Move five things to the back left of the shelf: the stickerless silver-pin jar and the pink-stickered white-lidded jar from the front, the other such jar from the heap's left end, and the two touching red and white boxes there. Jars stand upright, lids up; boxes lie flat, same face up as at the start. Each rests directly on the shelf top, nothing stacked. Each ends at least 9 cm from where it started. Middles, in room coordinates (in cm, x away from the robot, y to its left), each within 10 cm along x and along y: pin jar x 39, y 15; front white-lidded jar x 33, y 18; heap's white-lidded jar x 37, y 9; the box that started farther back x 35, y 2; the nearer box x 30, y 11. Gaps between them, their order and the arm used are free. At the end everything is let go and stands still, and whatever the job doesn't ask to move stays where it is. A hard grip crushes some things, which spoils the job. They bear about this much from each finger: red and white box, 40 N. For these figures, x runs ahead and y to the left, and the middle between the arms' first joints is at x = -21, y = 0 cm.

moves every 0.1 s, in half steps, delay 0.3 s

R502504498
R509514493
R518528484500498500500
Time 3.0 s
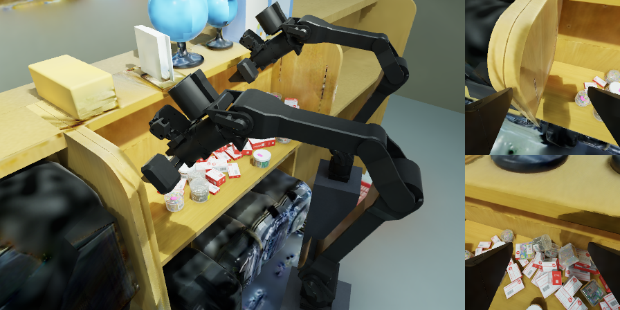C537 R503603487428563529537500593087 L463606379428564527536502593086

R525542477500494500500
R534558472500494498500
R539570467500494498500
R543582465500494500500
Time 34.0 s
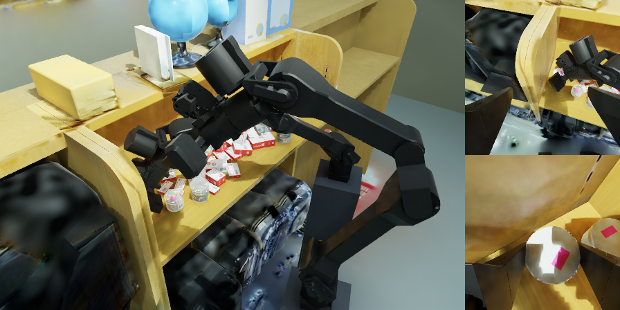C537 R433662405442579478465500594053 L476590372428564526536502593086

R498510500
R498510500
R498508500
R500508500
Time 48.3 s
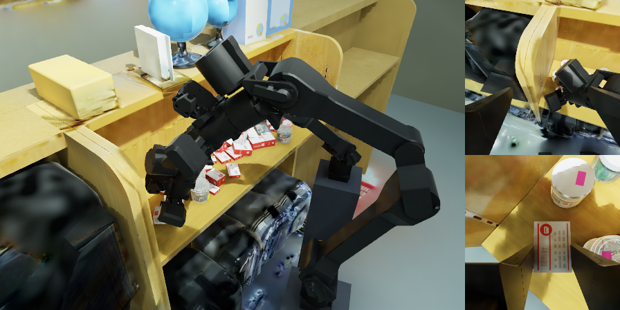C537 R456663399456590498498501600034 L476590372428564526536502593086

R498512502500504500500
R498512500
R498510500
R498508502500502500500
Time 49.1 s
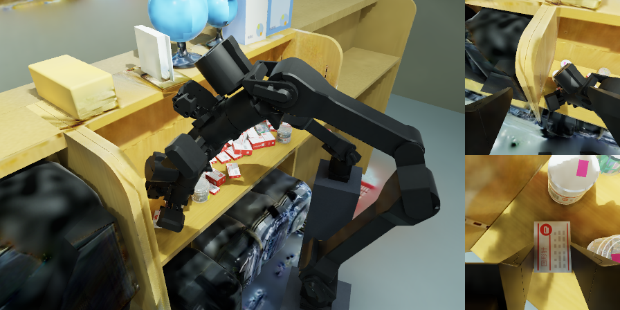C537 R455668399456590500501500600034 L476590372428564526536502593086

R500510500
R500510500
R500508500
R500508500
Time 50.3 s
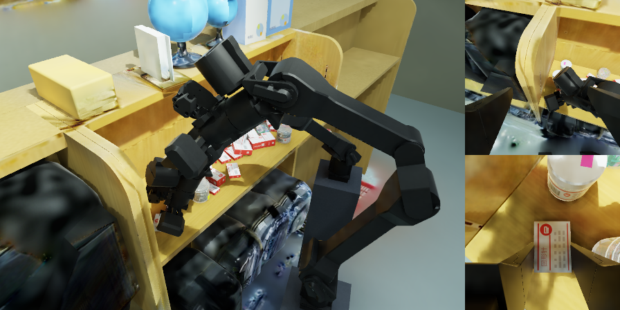C537 R455671399456590500501501600034 L476590372428564526536502593086

hold
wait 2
R500502500500502500519
R500502500500502500519
R500500500500500500511
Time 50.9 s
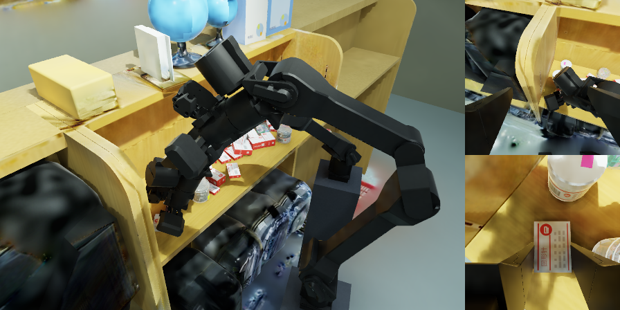C537 R455671399456590500501501600034 L476590372428564526536502593086

R500494500
hold
hold
hold
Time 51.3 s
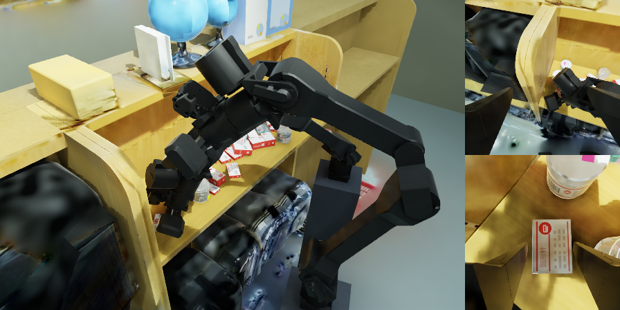C537 R455672400456590501502500600052 L476590372428564526536502593086

R506486501
R512474500
R524456503500506502500
R534446502500512502500
R557444514500522502500
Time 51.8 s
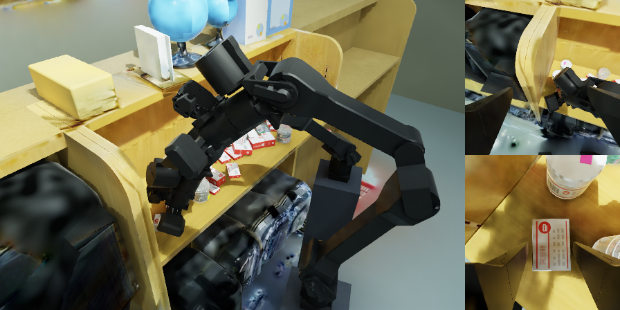C537 R456671400456590500502500600052 L476590372428564526536502593086

R573442526499530504500
R575452528499530504500
R567458525499528504500
R552468519500520502500
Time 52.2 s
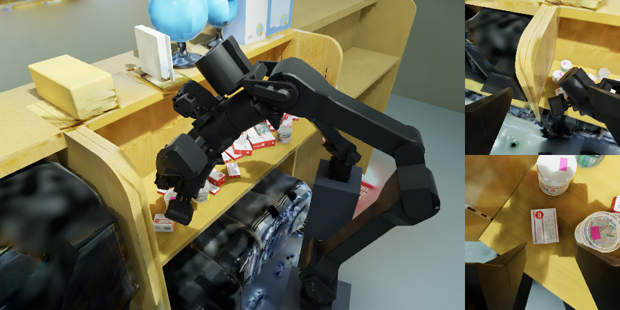C537 R464660401455589505512500599052 L476590372428564526536502593086

R538476515500514502500
R519486507500508500500
R506496503
hold
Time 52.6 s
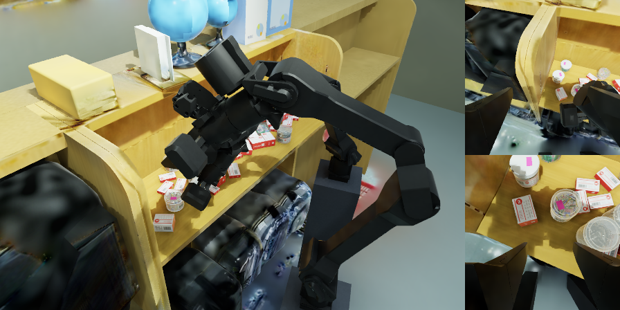C537 R476651406454588513529501596052 L476590372428564526536502593086

hold
hold
hold
R499502508498504500500
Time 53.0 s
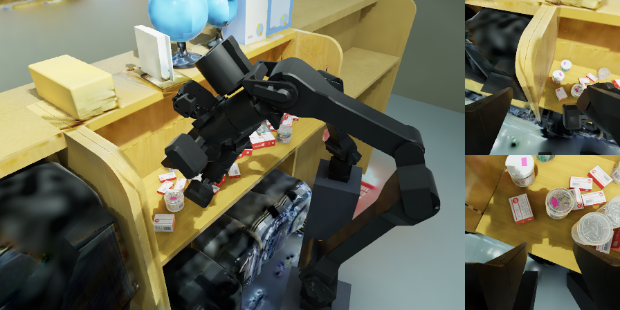C537 R478650406455588514531500595052 L476590372428564526536502593086

R494508529496518497500
R488512561495536495500
R485518587491552493500
R486522609491564491500
R492524622491572491500
R500522623491574493500
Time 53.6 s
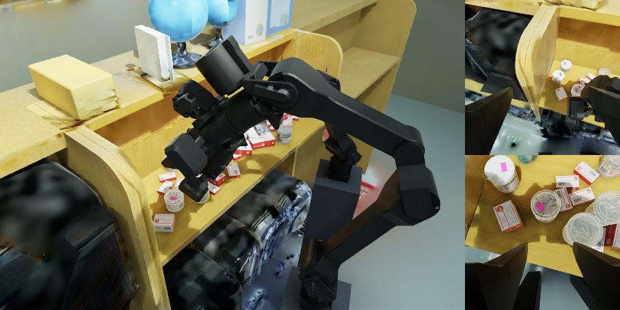C537 R476652415459589519546502589052 L476590372428564526536502593086

R506520620493574495500
R512518610493570495500
R516516595495560495500
R515510573497546496500
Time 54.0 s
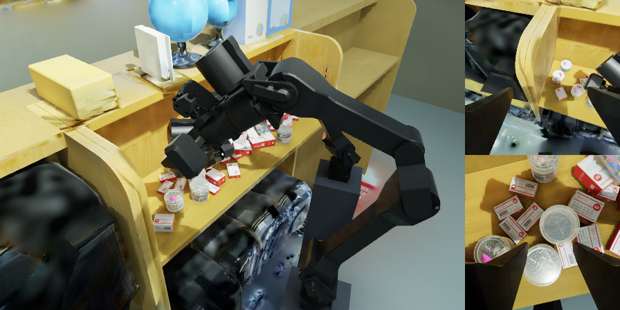C537 R475657439477592530583503556052 L476590372428564526536502593086

R508506543498528498500
R504500517500512500500
hold
hold
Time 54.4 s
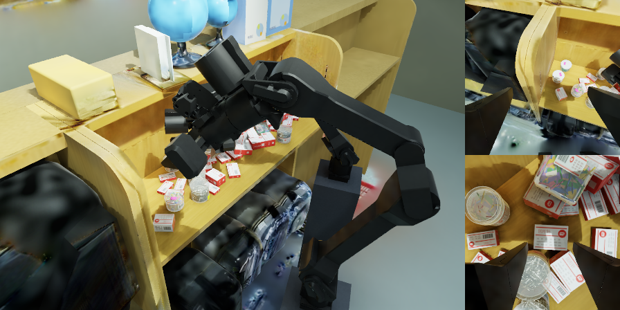C537 R477659456492594534598501520052 L476590372428564526536502593086

hold
hold
hold
R498504502500500500519
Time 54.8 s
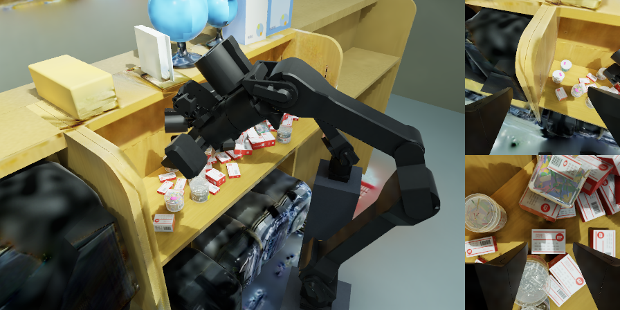C537 R478659457493594534598501518052 L476590372428564526536502593086

R498508502500500500519
R499508504500500500508
R499510504
R499510504
R500506502
